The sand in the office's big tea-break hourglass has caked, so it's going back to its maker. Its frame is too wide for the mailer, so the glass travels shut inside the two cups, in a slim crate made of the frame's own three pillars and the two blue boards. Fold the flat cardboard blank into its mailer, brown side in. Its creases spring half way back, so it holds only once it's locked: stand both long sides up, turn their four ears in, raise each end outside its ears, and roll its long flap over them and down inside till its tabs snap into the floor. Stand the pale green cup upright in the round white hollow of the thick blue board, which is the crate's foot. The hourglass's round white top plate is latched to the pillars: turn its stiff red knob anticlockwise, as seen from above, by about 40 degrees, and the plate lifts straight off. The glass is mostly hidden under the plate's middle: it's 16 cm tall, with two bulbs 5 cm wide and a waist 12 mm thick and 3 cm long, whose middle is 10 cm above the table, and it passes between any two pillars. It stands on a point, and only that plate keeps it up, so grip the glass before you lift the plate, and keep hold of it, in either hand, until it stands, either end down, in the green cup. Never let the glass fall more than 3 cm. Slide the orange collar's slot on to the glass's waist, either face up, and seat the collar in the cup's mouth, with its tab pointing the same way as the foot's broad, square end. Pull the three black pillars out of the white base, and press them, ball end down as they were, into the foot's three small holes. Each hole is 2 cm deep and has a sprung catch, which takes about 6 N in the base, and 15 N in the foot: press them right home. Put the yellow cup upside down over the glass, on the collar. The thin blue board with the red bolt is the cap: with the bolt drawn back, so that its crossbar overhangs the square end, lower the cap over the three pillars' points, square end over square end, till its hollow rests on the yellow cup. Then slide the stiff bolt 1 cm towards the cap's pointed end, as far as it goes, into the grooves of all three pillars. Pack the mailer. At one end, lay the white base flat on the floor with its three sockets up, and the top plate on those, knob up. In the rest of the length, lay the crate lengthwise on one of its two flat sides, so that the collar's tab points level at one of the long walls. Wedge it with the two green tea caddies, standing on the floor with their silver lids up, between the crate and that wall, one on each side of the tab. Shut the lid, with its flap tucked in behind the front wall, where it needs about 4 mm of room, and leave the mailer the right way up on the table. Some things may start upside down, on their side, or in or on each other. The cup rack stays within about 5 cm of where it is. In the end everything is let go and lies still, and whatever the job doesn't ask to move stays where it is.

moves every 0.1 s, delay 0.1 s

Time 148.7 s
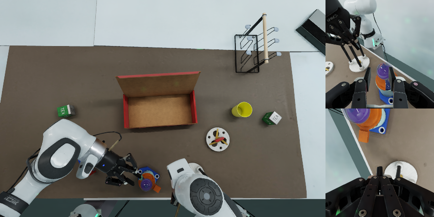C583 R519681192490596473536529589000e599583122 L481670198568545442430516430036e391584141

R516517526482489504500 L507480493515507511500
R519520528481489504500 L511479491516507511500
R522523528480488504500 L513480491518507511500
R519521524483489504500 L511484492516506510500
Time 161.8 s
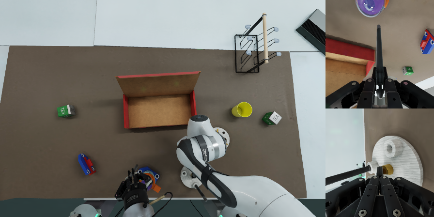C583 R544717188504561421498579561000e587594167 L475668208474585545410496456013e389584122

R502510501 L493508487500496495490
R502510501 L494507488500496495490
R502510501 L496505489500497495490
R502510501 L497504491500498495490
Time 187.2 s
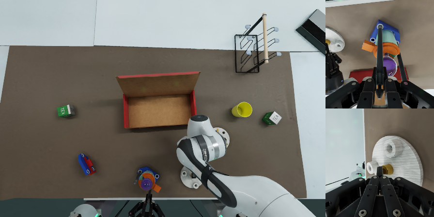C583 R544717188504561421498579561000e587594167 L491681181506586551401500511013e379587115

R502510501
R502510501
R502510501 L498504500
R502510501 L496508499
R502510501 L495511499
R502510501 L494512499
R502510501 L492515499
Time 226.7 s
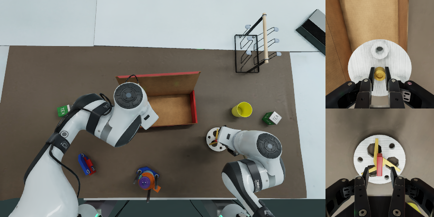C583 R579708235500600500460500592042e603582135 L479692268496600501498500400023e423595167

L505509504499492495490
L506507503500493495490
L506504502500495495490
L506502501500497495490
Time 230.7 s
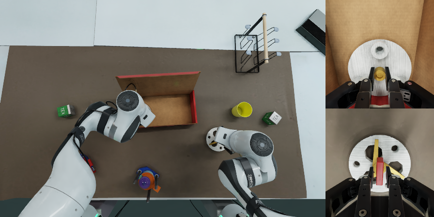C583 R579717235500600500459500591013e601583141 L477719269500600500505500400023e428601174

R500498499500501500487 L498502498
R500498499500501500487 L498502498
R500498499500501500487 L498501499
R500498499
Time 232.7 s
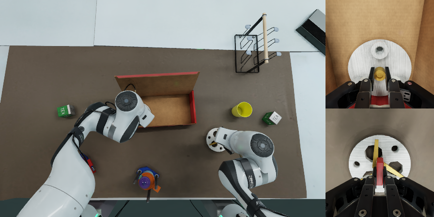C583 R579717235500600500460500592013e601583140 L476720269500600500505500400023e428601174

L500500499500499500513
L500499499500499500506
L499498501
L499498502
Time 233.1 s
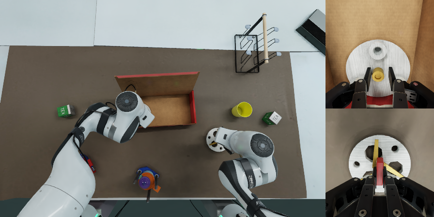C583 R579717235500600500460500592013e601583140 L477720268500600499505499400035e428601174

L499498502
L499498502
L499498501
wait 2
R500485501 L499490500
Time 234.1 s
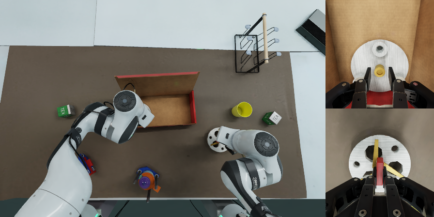C583 R579706235500600499460501592013e602583135 L477713269502600500506500400035e425598171

R466432510 L498446500
R453444514 L485448490499500505540
R445455518 L472452481499499509540
R445470520 L460463481499498511540
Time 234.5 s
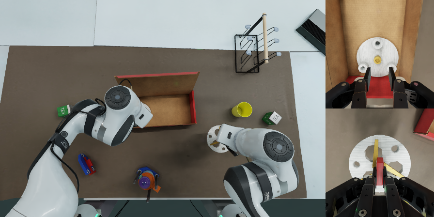C583 R568684238501600501460499592013e603582128 L475697266501600499507499400049e421594166

R447481521 L453473483499498511532
R449490523 L450481485499498510520
R462499520497499501490 L461490490500499508508
R461502521497499501490 L461492493500499508500
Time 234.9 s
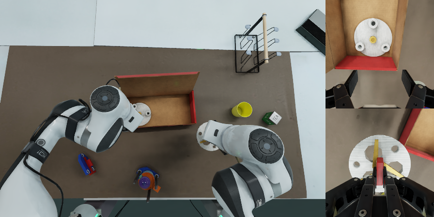C583 R555676241501600503460498592013e601582132 L463689262495600498511498401081e416590160

R458501521497500501490 L458493494500499509500
R452499522 L451491495499499510500
R460500518 L460492497500499508500
R458502519 L458491498500499508500
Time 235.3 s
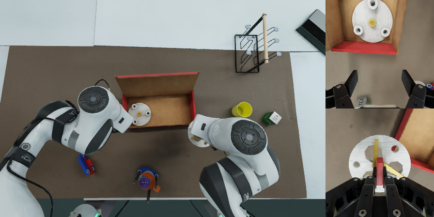C583 R544674245501600502460499592013e597583138 L452688261490599497513498401081e413588158

R457504520 L455491498500500508500
R451504522 L450491498499500509500
R460506519 L460493498499500508500
R458508520 L458493499499501508500
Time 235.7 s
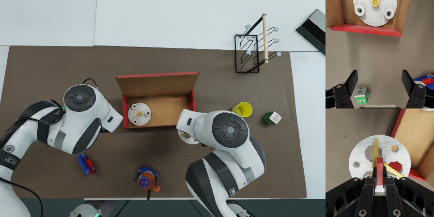C583 R533672249500600502460499592013e593585145 L441686261486599496516498401081e410587156

R457509522 L456493500499501508500
R452509523 L450492501499501509500
R461509520 L459493501499502508500
R459512521 L458493501499502508500
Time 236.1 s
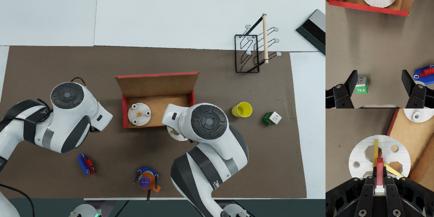C583 R522671252500600501461499592013e589587152 L430685262481598494519498402081e408587155

R457513522 L455493501499501508500
R452514524 L449492502499501509500
R460514520 L459493502499501508500
R459517521 L458493502499501508500
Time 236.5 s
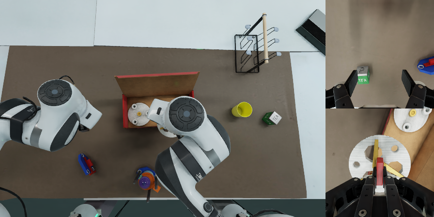C583 R512671256500600501461499592013e584591159 L418684263477597494521498402081e406587155

R457520522 L456493503499501508500
R452521523 L450492504498501509500
R460519519 L459493503498502508500
R459524520 L458493505498502508500
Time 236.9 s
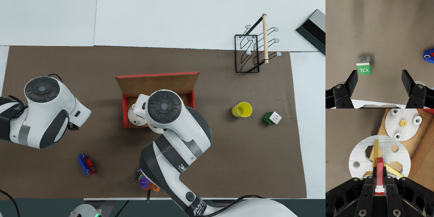C583 R501673260500600501461499592013e578597166 L407683264473596492523499403081e405586155

R458527520 L456493508498501509500
R454530521 L452493510498501509500
R462527518 L460493509498501508500
R465531517 L462494512498501509500
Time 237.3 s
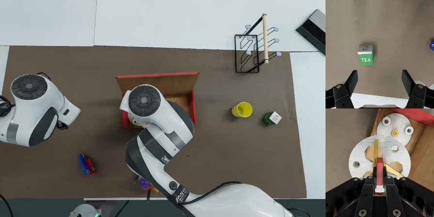C583 R491677263500600501461499592013e571603173 L396683265470595491524499403081e403586155

R470532516 L465494514498501509500
R474531514 L467494516498501510500
R476530512 L469495517498501510500
R481525510 L474496517497501509500
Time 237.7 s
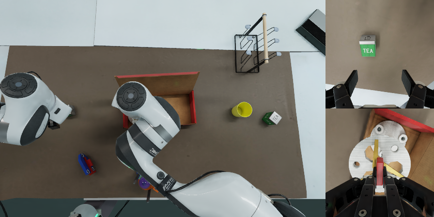C583 R485683266500600500461500592013e566610177 L389682265467594491526500403081e403587156

R485524508 L478497518497501509500
R488523506 L480497519497501509500
R490524505 L481497519497501509500
R491524504 L482497519497501509500
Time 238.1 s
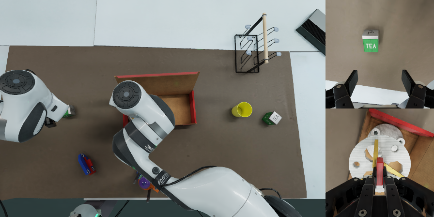C583 R483686267500600500461500592013e564613179 L386682267465593490527500404081e403587158

R491524505 L482497518497501509500
R490525505 L481496518497501509500
R490524506 L483496517497501509500
R489521506 L485496515497501508500
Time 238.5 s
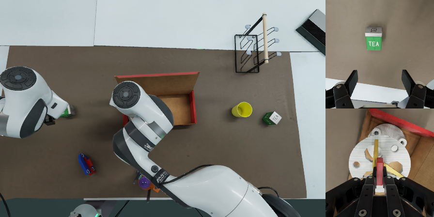C583 R483688267501600499461501592013e564614180 L384682269462592490528500404081e404588160

R489519506 L487496513497502508500
R490517506 L488496512497502507500
R490516506 L488496512497502507500
R490516506 L489496511497502507500
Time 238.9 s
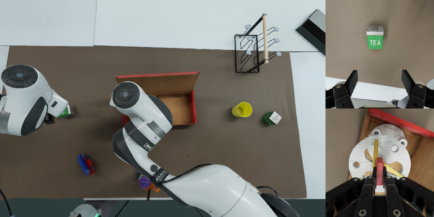C583 R482689267501600499461501592013e563615180 L383682270461591489527500404081e405589162

R492515505 L491497511498501505500
R494511504 L495498510499501504500
R497505503 L497498506
L499498502
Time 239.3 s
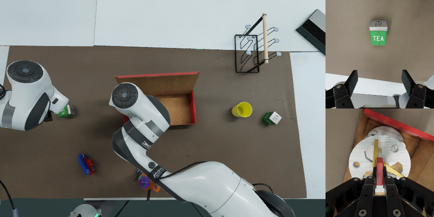C583 R480694269501600500460501592013e562617181 L381682273456589488526500404081e406590164

R500496500 L500498499
R501496499 L500498498
R502498498 L500498497
R502499497 L501499497
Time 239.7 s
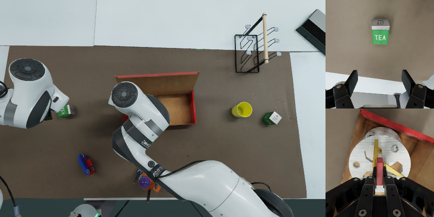C583 R480693269500600500460500592013e562618182 L380681273455589487526500404081e407591165

R503500497 L502499497
R503500497 L502499497
R503500497 L502499497
R503500497 L502499497
R503500497 L502499497
R503500497 L502499497
R502499498 L502499497
R502499498 L502500497
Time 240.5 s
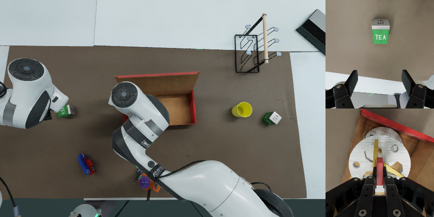C583 R480693269500600500460500592013e562618181 L380681273456589488526500404081e406590165

R502498499 L501501497
R502499499 L501502497
R501499499 L500502498
hold
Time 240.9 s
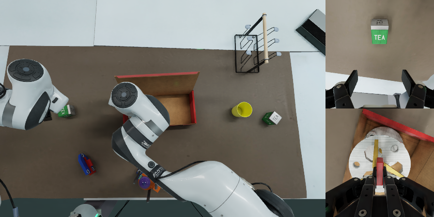C583 R480693268501600500460500592013e562617181 L381681272456589488526499403081e406590165

hold
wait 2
R498502501 L506508503
R495504501 L512517504
R495510501 L518530506
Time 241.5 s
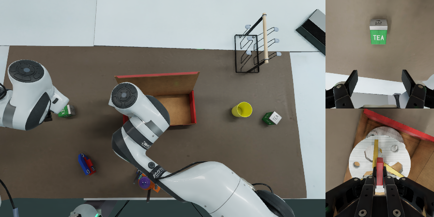C583 R480693268501600500460501592013e562617181 L382682272456589488525499403081e407590165

R495516501 L521541509
R495516501 L518539510
R494525503 L512545511
R494532504 L508549511
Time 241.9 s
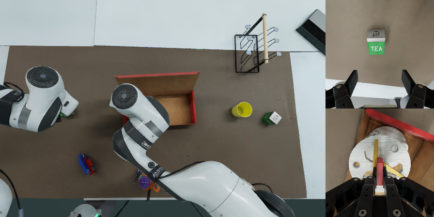C583 R481696267502600499460502591013e562617181 L387691272456589489524500403081e408591166

R494530505 L505544510
R494530506 L499544508500497499500
R495535504 L495543506500497499500
R492536504 L490542505501497498500
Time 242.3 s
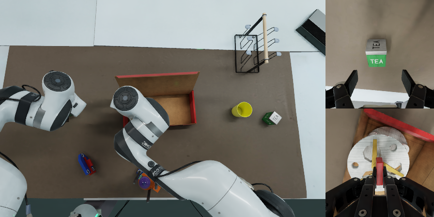C583 R480699267501600500459501591013e562617181 L388702272455588489523500403081e410593170

R490536503 L486541504501496498500
R488536503 L485537503501496499500
R485536503 L486532504500496499500
R483537502 L489527505500497499500
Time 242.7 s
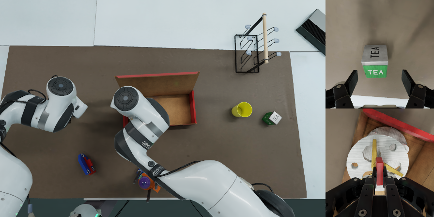C583 R480699268501600500459501591013e562617181 L384711271455589489524499403081e410595173

R481537502 L491523506501497499500
R481537502 L493518507501497499500
R480537502 L493517507501497499500
R479538502 L493517507501497500500
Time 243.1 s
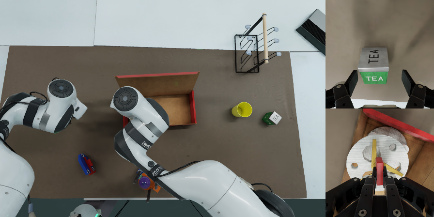C583 R480699268501600500459500591013e562617181 L383714271456589489524500403081e410596174

R479538502 L493517507500497500500
R480539502 L493516507500497500500
R481540502 L493515508501497500500
R482541501 L494513508501497500500
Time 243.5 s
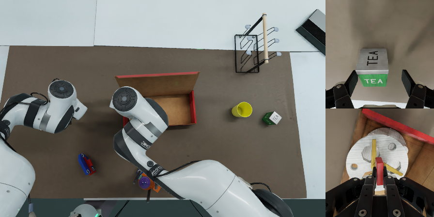C583 R480700268501600500459500591014e562618181 L382716270456589489524499403081e410596174

R482541501 L494512508501497500500
R482542501 L494511508501497500500
R482542501 L494511508501497500500
R482541500 L495510507500497500500
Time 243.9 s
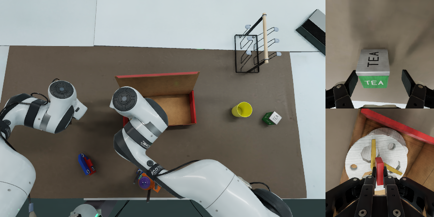C583 R479700268501600500459500591015e562618182 L382717271456589489524500403081e411596175

R482540500 L497507506
R482539500 L500503506500498499460
R482539500 L502500506500499499460
R482539500 L502498503500500499460
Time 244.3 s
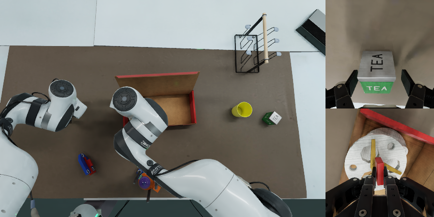C583 R479701268501600501459500591015e562619182 L381719272456589488527500404064e411598177

R482539500 L502498501500500499460
R482539500 L501498498499500499460
R482539500 L501498498499500500460
R482539500 L501498498499501500460
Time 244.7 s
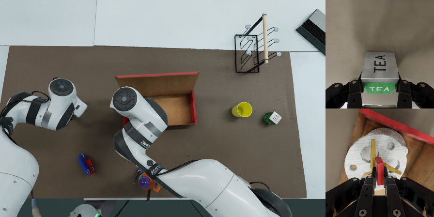C583 R479701268501600501459500591015e562619182 L381719273456589488527501404050e411598178

R482539500 L501498498
R482538500 L501498498
R482538500 L500498498
R482538500 L501498498
R482538500 L501498498
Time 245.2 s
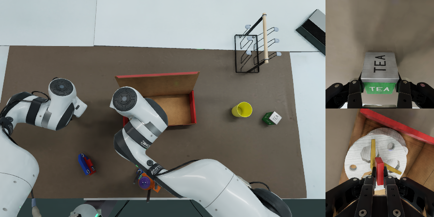C583 R479701268501600500459500591015e562619182 L381719273456589488526500404050e411598178

R482538500 L501498499
R482538500 L501498499
R482538500 L501498499
R482538500
R482538500
R482538500
R482538500
R483538500
R483538500
R482538500
R483538500
R483538500
R483538500
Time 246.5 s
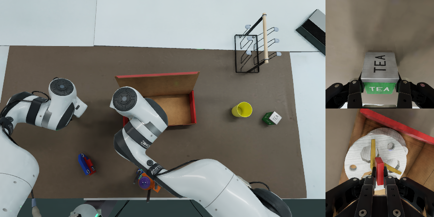C583 R479701268501600500459500591015e562619182 L381719272456589488526500403050e411598178

R483538500
R483538500
R483538500
R500500500500500500490 L500500500
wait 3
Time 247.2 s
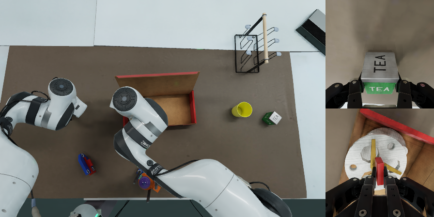C583 R479700268501600501459500591015e562618182 L381718273456589488526500404050e411598177

R500502500
R500502500
R500498500 L500485500
R500493501498500501490 L500470500
R500493501 L500471501
R499491504 L501472502502501492490
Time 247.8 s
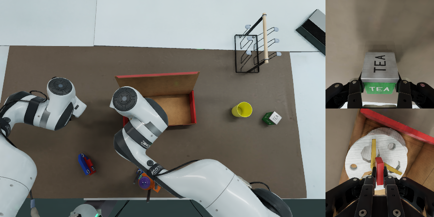C583 R480700268501600500459500591014e562618182 L381714272457589487527499404050e410596175

R497490507 L501477502503502484490
R495492509499500501488 L504482499504502477490
R492493510500499501488 L504485497505502473490
R491498510500499502488 L508488495507502472490
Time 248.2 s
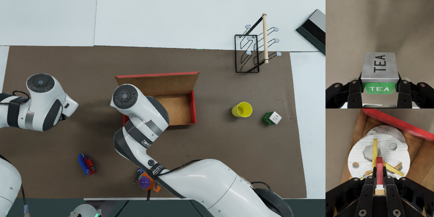C583 R481697269502600500460501591012e562618182 L383707272473596489524496403050e406593170

R491502510 L513490494507503472490
R492506509 L517493493507502472490
R492508508 L519495493508502473490
R492510508 L519497494508502473490
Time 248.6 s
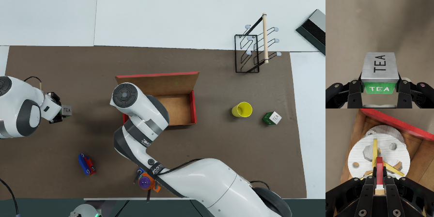C583 R481698269502600499460501592012e562619182 L387703269501600493520493402050e401590165

R492511508 L519499494508502473490
R492513509 L518501494508501473490
R491514509 L517502493507501473490
R491515509 L516503492506501473490
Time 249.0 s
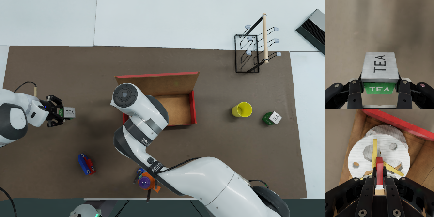C583 R481701269502600498460502591012e561620183 L393703267529596499515494401050e398589162

R491515508 L516503493506501473490
R492514507 L514505495506500474490
R492512506 L513508497506500474490
R492509506 L510513499505500475490
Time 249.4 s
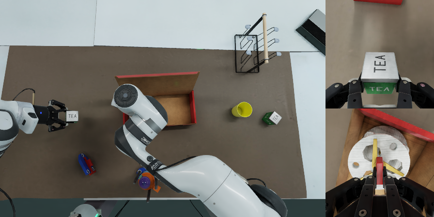C583 R480704269502600498460502591012e561621184 L399703263555583502510495401050e396589163

R493506506 L506517502504500477490
R493504506 L502519506503499482490
R493503506 L500519509503499483490
R493503506 L500518511504499483490
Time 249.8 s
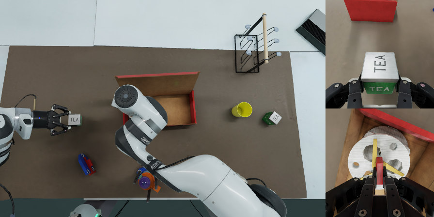C583 R480705269502600498459502591012e561622184 L403705259572570503507497400050e394591167

R493503506 L498516513504499482490
R494503505 L495516514504499479490
R496502504 L493516515504500477490
R497501503 L491515516503499483490
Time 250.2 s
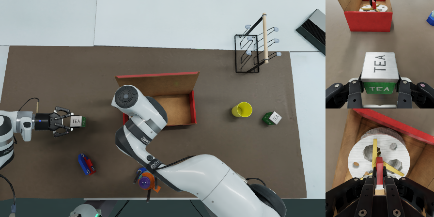C583 R479706270501600499459501591012e561622184 L405706258585553503504499400050e391595173

R498500503 L490515517502499490490
R498499502 L492512518501498495490
R498498502 L495508517501498497490
R499499501 L495505515501497498490
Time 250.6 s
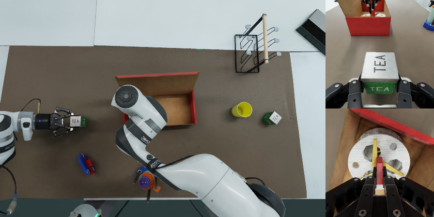C583 R478706271500600500459500591012e561622184 L404709259588547502503499400050e389599179

L494506514501497498490
L493507511
L495508507
L497506504
